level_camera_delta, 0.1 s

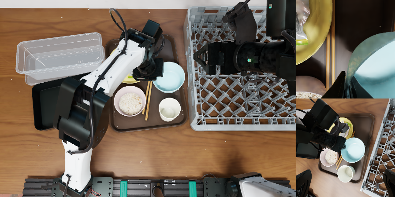R 156 447 264, -47 74 48, 88 35 33, 91. L 20 707 319, 26 97 0, 96 -26 -5, 4. Camera 786, 0 95 32, 100 0 0

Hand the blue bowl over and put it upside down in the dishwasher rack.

R500500500500500500500 L498465502504493473496
